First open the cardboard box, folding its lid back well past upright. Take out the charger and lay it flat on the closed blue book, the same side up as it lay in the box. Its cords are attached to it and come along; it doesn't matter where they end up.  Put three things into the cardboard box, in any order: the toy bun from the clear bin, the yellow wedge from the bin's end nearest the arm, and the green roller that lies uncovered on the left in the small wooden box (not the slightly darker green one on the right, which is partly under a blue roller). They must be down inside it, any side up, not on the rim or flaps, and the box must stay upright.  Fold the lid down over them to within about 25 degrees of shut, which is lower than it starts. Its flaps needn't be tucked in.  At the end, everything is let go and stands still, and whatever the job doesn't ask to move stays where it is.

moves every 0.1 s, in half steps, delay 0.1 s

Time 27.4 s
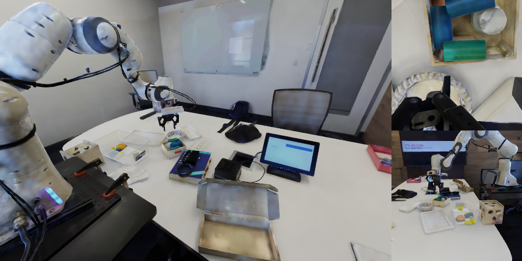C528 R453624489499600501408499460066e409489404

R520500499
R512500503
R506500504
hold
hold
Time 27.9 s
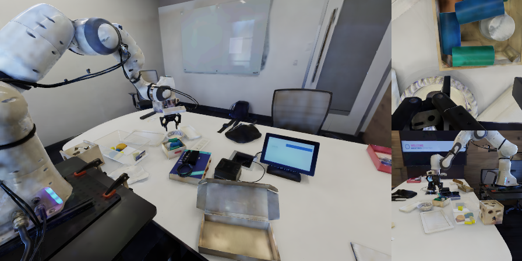C528 R455623490500600500409500459066e410490404

hold
hold
hold
hold
R504526505500502500505
R509554509500502500505
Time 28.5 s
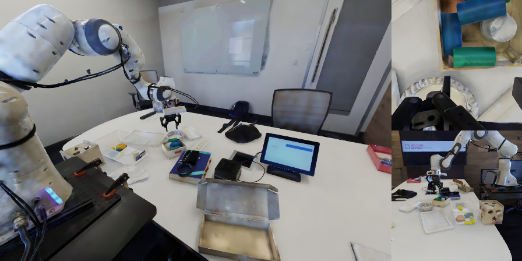C528 R455624489500600500409500459067e411492405

R511576508500502500509
R512590507500502500505
R512580507
R511564508
R511546513505500497500
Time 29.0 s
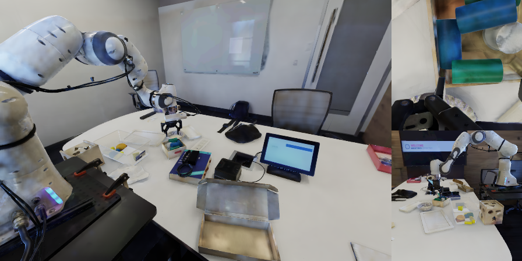C528 R456637488499600497409498459077e412499407

R511536513505500497500
R509532514505500497500
R509534514507500497500
R506526508507500497500
R504518503507500497500
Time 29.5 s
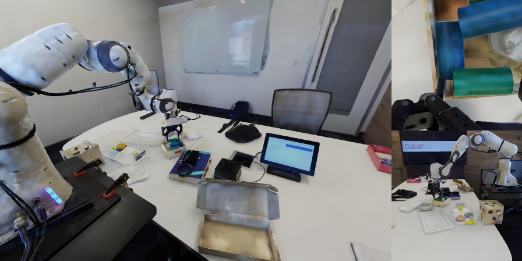C528 R456643488499600497409498459077e413504408

R504510503505502497500
R504502505505502497500
R504500505505502497500
R504500505505502497500
R504500505505502497500
R504500505505502497500
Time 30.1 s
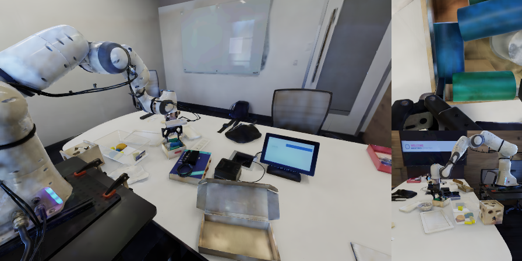C528 R456644489499600498409498459077e413505409

R503500501504502500460
R501500497503500501460
R498500496503500501460
R497498495501500502460
R495500494501500502460
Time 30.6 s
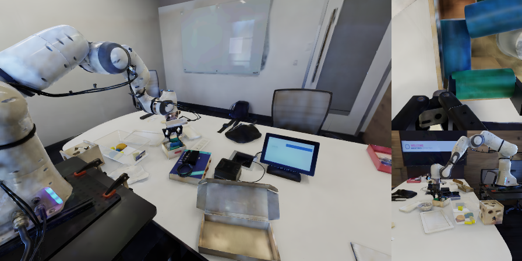C528 R457644490501600500409500459057e413505408

R495500494499500503460
R492482488499500503460
R489466486
R490430489
R492398497
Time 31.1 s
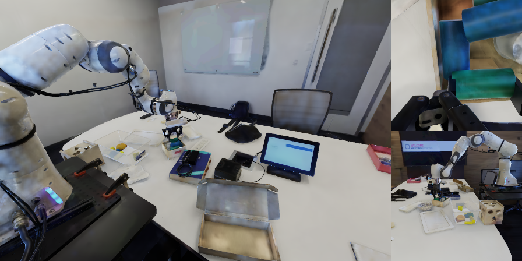C528 R457643488500600499409500459057e413502408

R495376503
R495370503
R489402496
R487438491
R486468489
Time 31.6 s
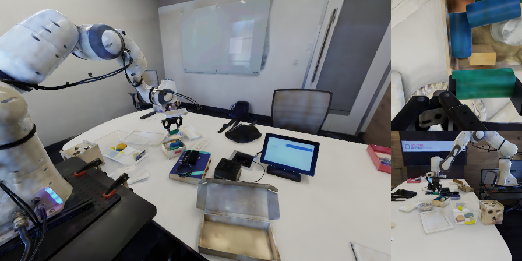C528 R458626490501600501409502459057e411493405

R486486489
R488490493
R490488498
R494484501
R496484502
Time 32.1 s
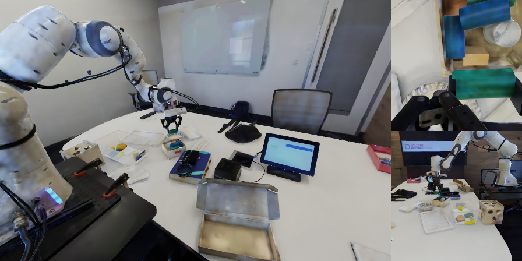C528 R456626489500600500409500459057e411491404

R499488503
R501494502
hold
R501506502
R501506502
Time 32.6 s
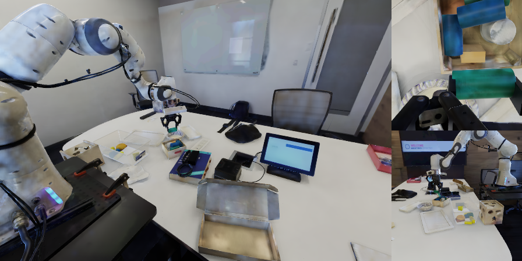C528 R456624488499600499409499459057e411490404

R501506502
R501506502
R501506502
R501506502
R501506502
R501506502
R502504504
R502502504
R503500505
R503500505
R503500505
R514498498e503498496
R545492474502504499490e517492485
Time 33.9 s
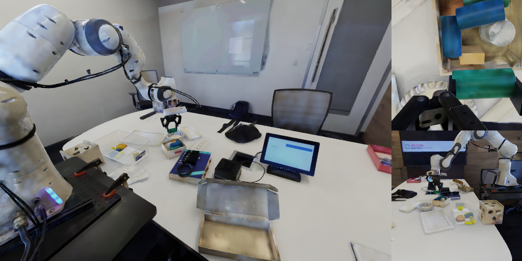C528 R456624488499600499409499459057e413490403

R593484435502510499490e537482467
R647474385502516499490e557468444
R690460331502522499490e573452416
R643462358501518497490e553452430
R646452319499520498490e551438411
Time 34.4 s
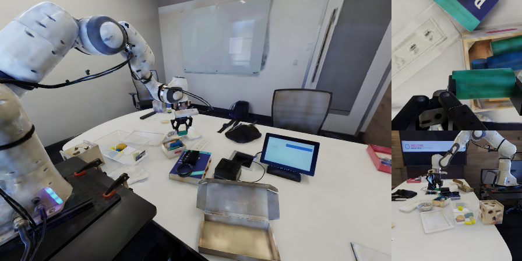C528 R483622470499600500405499468057e421488395

R644444278499524498490e546428393
R596452325499518498490e528436415
R610446272499522498490e530428392
R609442228499526498490e524422375
R572454286501520497490e512434401
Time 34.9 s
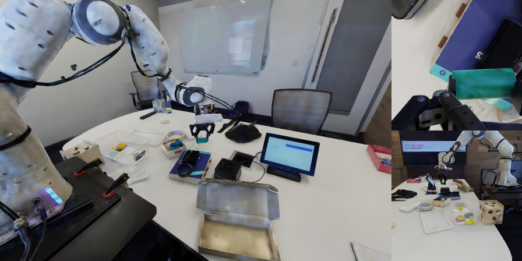C528 R510616432499600500402499483057e432481377

R568448241501522497490e506430384
R550446212501526497490e495426374
R523456285501520497490e485438405
R510452253501524497490e477434396
R492450244501526497490e467434394
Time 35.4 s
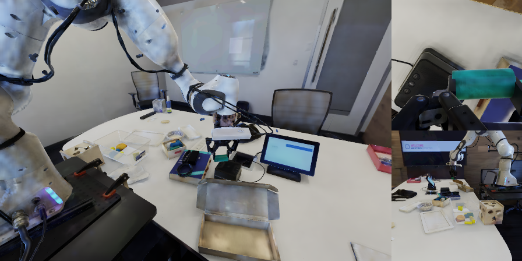C528 R526609383499600500400499498057e436473356

R474450224501528497490e456432390
R468458296499520498490e459444420
R455460313499518498490e453448429
R447464348499516498490e451452444
R444468369498514496490e453456454
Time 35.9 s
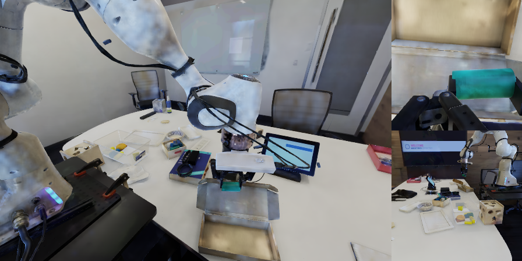C528 R525604340498600500401498512057e433466339

R450474400498512496490e457462465
R462480443498506496490e465470482
R471484481
R479486503
R484488508
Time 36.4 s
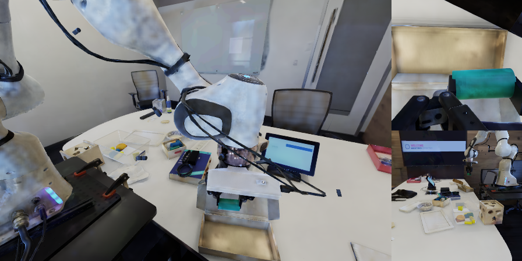C528 R521602327498600500402498517057e429463334

R485488505
R485490501
R485490501
R487492500
R493494499
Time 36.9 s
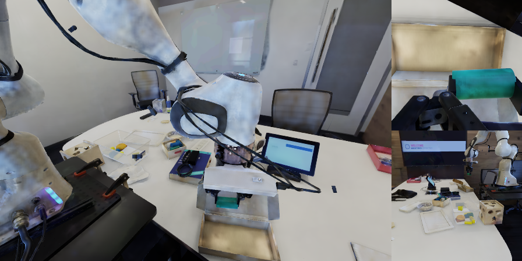C528 R519601327499600500401499517057e428462334

hold
hold
R503502496
R505504496
R505504496
R503504496
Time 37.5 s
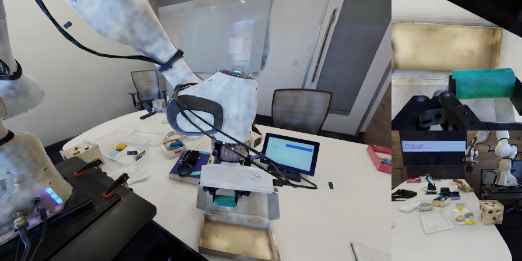C528 R518600327500600500401500516057e427461334

R504504498
R504504500
R504504500
R504504500
R504504498
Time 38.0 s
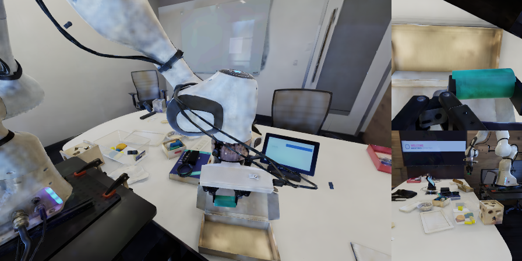C528 R518600327500600500401500517057e427461334

R504504498
R511532499
R519560498
R519586498
R517604498
R514606498
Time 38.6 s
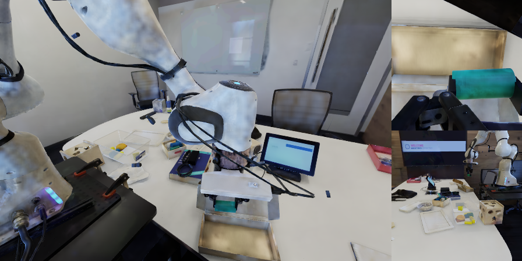C528 R519609327500600499401500517057e432466334

R514606498
R514602498
R516598497
R516598497
R516598497
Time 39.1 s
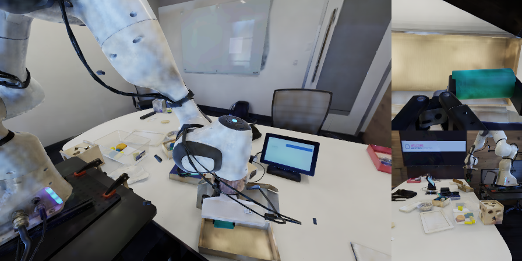C528 R519628327499600499401499517057e441477333

R514598498
R514600498
R514602498
R517590498
R516578497
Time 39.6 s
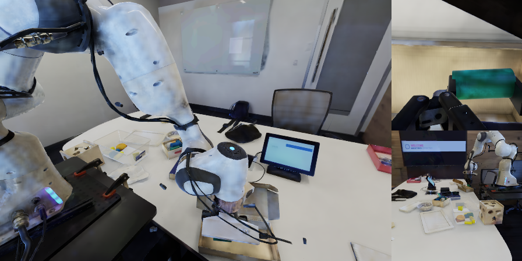C528 R518646327499600499402499517057e448489333

R514566498
R514552498
R513544498
R506528499502500499516
R502516499502500499516
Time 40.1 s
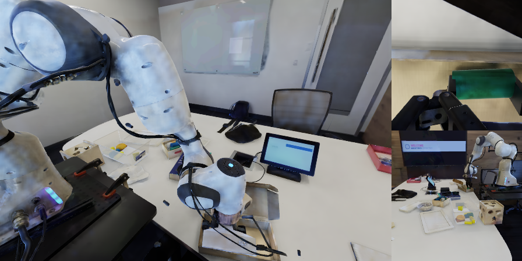C528 R518656327499600499402499517057e452498332

R502506499502500499516
R504502498502500499509
hold
hold
R497482499
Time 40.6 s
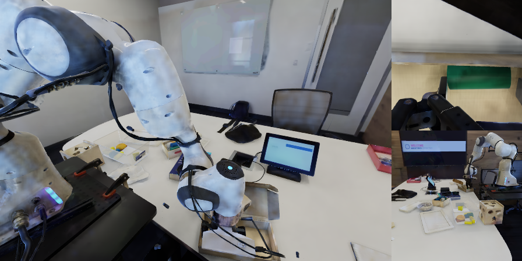C528 R518657327499600499402499517073e452498332

R491462500
R489430501
R485398501
R479366501
R471346500
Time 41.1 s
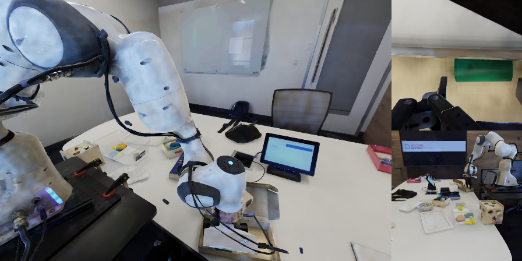C528 R521649327502600499402502517073e449493333

R466336503503500505495
R463332502503500505495
R466336503503500507494
R468342502502500508500
R470364501502500508500
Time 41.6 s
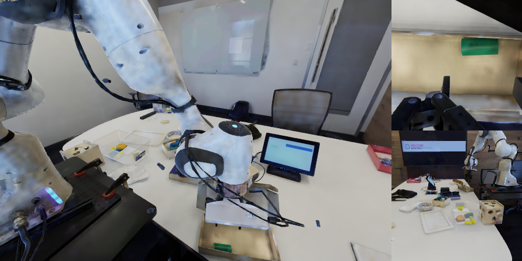C528 R522622327503600499402503517066e440476333

R470386501502500508500
R468426502501500506500
R467458500503500505500
R467482500501500506500
R467492500502500508500
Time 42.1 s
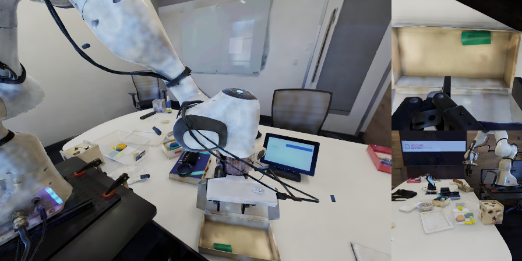C528 R522609327503600499402503517066e433467334

R471492500501500506500
R474490501503500505500
R479488501
R485486501
R491488500
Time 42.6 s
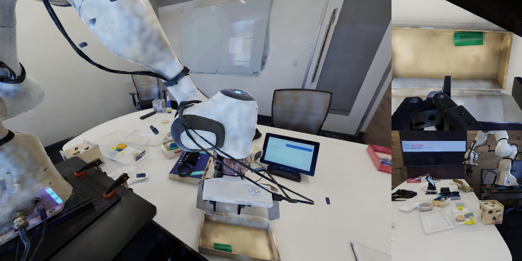C528 R519609327500600499402500517066e432466334

R496494502
hold
R500504504
R503506505
R504504505
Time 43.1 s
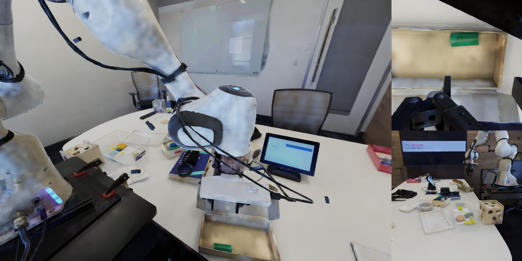C528 R518607326500600500402500518066e431465334

R505504502
R504504500
R504504500
R504504500
R505504502
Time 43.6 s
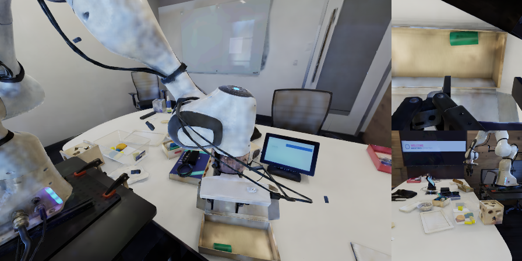C528 R518607327500600500401500517066e431465334

R505504502
R505504511e504504505
R504506540500496500500e506504517
R501510586500490500500e506504535
R494514640500484500500e505504557
R482520693498480501500e503504581
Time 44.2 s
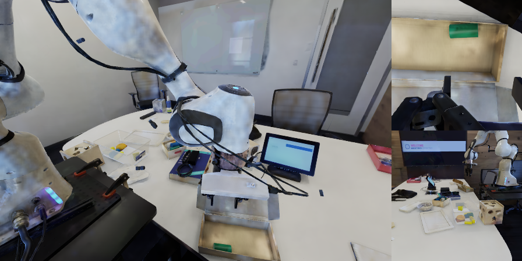C528 R518608335499600501401499512066e431465338

R462524736497476499500e497502599
R437526766496474497500e487502615
R407528782496470497500e474500626
R425522696496480497500e477500591
R405520694497480495500e467500593
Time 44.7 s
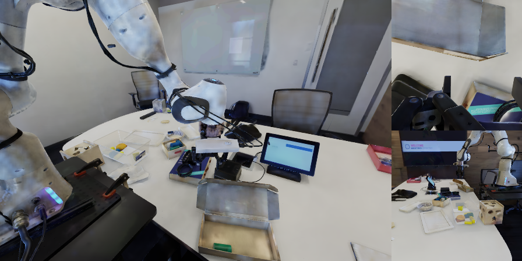C528 R506612385497600501400497491066e428465355

R381522699497478495500e456500597
R335526730497472495500e438498612
R367520675497478495500e447498588
R340520675499476494500e434498589
R319520663499474494500e424498586
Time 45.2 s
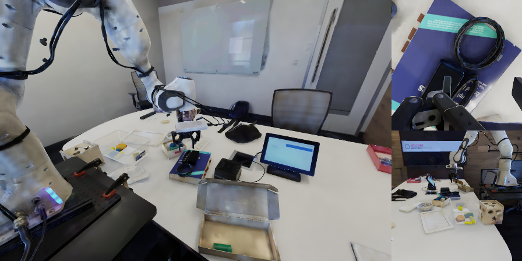C528 R479615424497600500404498473066e419465373

R280522666500470496500e407498589
R331516619500480496500e426498567
R317516608500478496500e417498562
R313516587499478494500e413498555
R294518579499476494500e403498553
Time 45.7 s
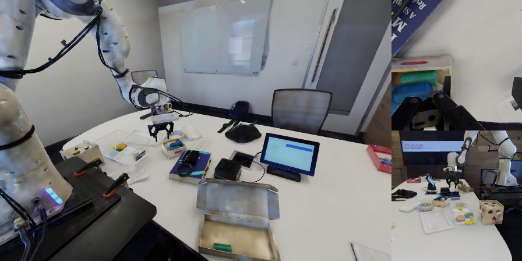C528 R441619450497600500411497454066e405465386

R284518568501476493500e397498549
R298516550501478493500e399498540
R335514531501482493500e414498528
R381510515502488495500e434500519
R434506505502494495500e454500511
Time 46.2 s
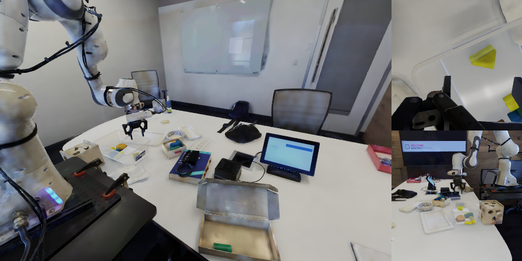C528 R401621461497600499421497439066e390465393

R478504500502500495500e474500506
R504502498502502495500
R514502498502504495500
R513502498502504495500
R508502498502504495500
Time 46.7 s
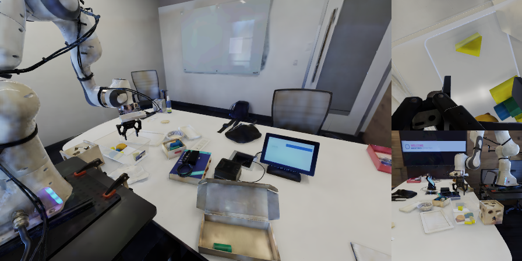C528 R398622461497600499422497438066e387465394

R506502499502504495500
R504502500502504495500
hold
hold
hold
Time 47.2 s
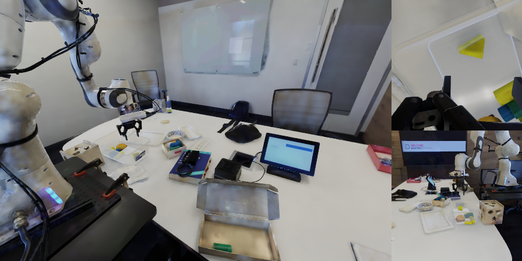C528 R398622461500600500421499439066e385465394

hold
hold
hold
hold
hold
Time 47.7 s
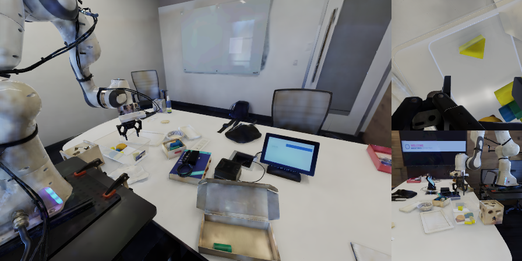C528 R398622461500600500420500439066e385465395

hold
R498530505
R498558510500504500500
R497566512
R498584514
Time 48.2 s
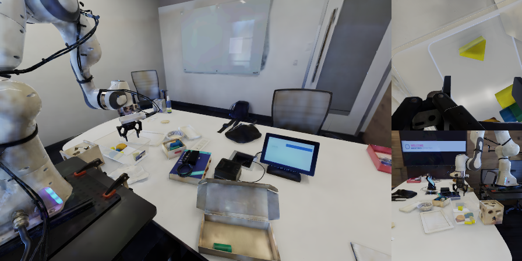C528 R398626460500600500420500440066e386468397

R498594519
R496602520
R496584520
R496588520
R495590522
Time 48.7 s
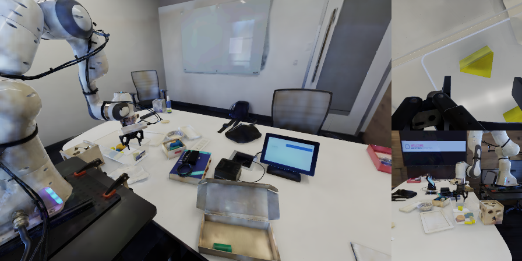C528 R399641460501600499420500440066e387479406

R495574522
R493564519
R493554517
R493548517
R493546517
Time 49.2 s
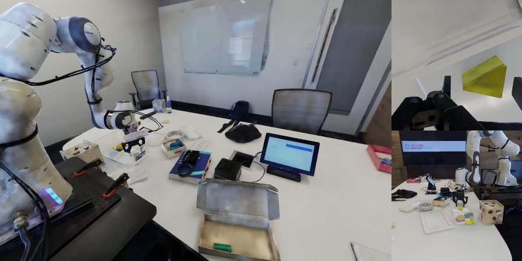C528 R399652460501600499420500440066e388488411

R493534512
R490524507
R490512507
R491506509
R492502511
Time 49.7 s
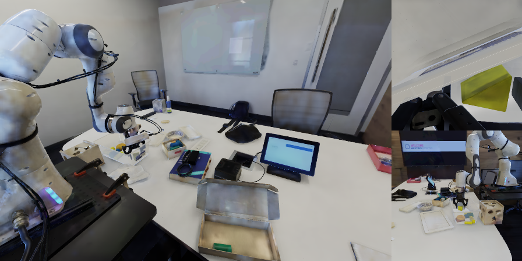C528 R399656459501600499420501440066e388491413

R492502511
R492502511
R492502511
R494502510502502504460
R497500508502502504460
R500502504501502502460
R503502501499502503460
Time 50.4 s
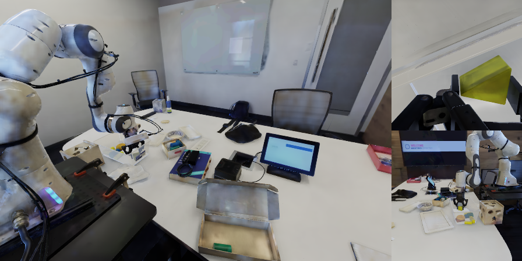C528 R397656461500600500420500440041e388492413

R502502499498502501460
R501502497498500501460
R498488492498500501460
R498474486
R497448484
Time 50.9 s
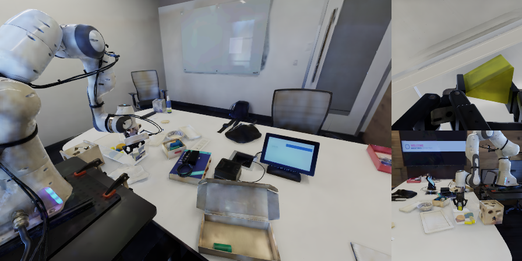C528 R398656461500600500419500441041e389490412

R496422482
R496384482
R496354478
R496336478
R496330478
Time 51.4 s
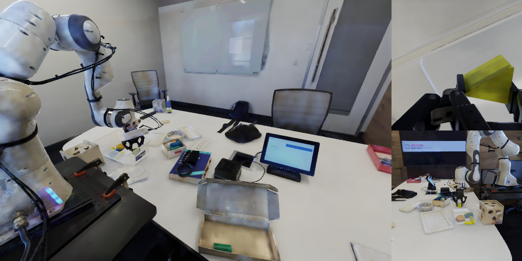C528 R398643464500600502419501442041e388482407

R497348475
R495370471
R495412467
R496446464
R496470464
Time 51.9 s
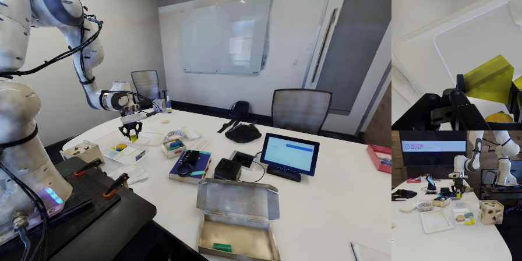C528 R398624465499600502419500441041e386468397

R497482466
R499484474
R500486487
R500488496
R498492501
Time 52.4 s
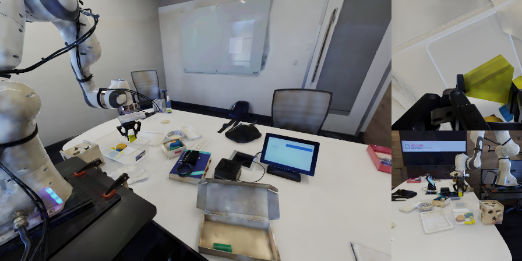C528 R398622460499600499419499441041e385465394

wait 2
R502504504
R504504503
R504504503
R501504502
R501504502
R499504503
R499504503
R499504503
R510504502e505504502
R534502501500504500490e516504501
R576498497500510500490e533502495
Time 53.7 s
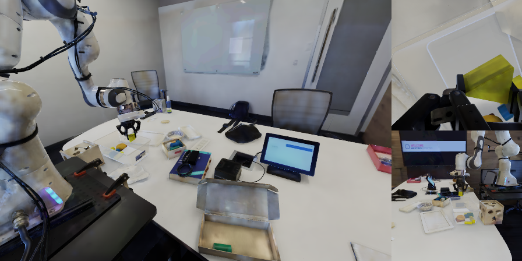C528 R398621460500600499419500441041e386464393

R625492489500516500490e557502488
R674484479501522502490e578500478
R714478461501526502490e594500466
R743472439501532502490e604498452
R761468410501534502490e608496439
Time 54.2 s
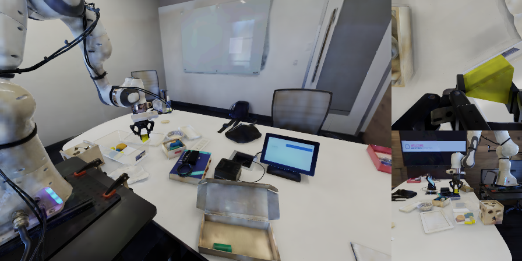C528 R429619454500600499411500454041e397464389

R768462378501538502490e608496424
R685470409501526502490e573494440
R682466386501526502490e569494431
R685462358501530502490e566492420
R709454311503536501490e572492401
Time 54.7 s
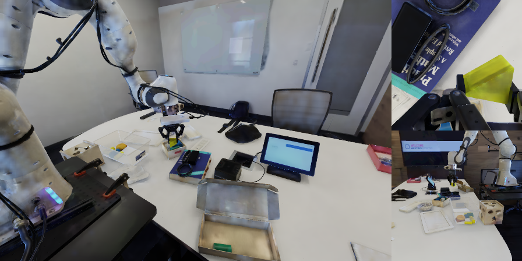C528 R471614431499600499403499474041e414464377

R660462348502526499490e554492419
R654460322502526499490e550492410
R639460304500528500490e541492405
R637456272501532502490e538492395
R599464328501522502490e525494419
